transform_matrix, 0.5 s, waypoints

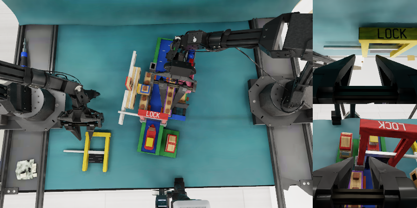R -29 -34 141, -90 21 -39, 19 98 10, 23. L -125 276 49, -71 4 -70, -5 -100 0, 33. Camera -164 7 800, 21 0 -98, -2 -100 0
right matrix: -0.401 0.188 -0.896 -0.029 -0.021 0.977 0.214 -0.034 0.916 0.104 -0.388 0.141; gripper: 0.023
left matrix: 0.702 -0.055 -0.710 -0.125 -0.037 -0.999 0.040 0.276 -0.712 -0.002 -0.703 0.049; gripper: 0.033

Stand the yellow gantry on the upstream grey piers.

right matrix: -0.399 0.188 -0.897 -0.029 -0.021 0.977 0.214 -0.034 0.917 0.104 -0.386 0.141
left matrix: 0.701 -0.052 -0.711 -0.159 -0.032 -0.999 0.041 0.278 -0.712 -0.006 -0.702 0.016; gripper: 0.031
